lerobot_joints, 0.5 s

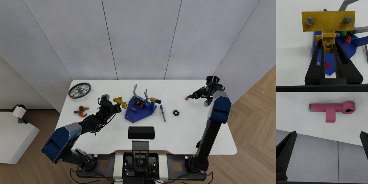R joints -15 129 -99 38 24 136, 464 -390 65, 45 29 -84, -55 84 0, 96. L joints -34 87 -40 -14 8 -41, 315 147 146, 77 -35 -54, -6 -87 49, 16. Camera -139 4 951, 57 2 -82, 2 -100 -1
{"right_j1.pos": -15.5, "right_j2.pos": 128.6, "right_j3.pos": -98.8, "right_j4.pos": 38.2, "right_j5.pos": 24.1, "right_j6.pos": 135.8, "right_grip.pos": 99, "left_j1.pos": -33.8, "left_j2.pos": 86.7, "left_j3.pos": -40.3, "left_j4.pos": -14.1, "left_j5.pos": 8.2, "left_j6.pos": -40.6, "left_grip.pos": 16}

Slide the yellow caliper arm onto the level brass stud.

{"right_j1.pos": -15.5, "right_j2.pos": 128.6, "right_j3.pos": -98.8, "right_j4.pos": 38.2, "right_j5.pos": 24.1, "right_j6.pos": 135.8, "right_grip.pos": 100, "left_j1.pos": -35.3, "left_j2.pos": 91.9, "left_j3.pos": -27.2, "left_j4.pos": -40.5, "left_j5.pos": 7.7, "left_j6.pos": -20.7, "left_grip.pos": 0}
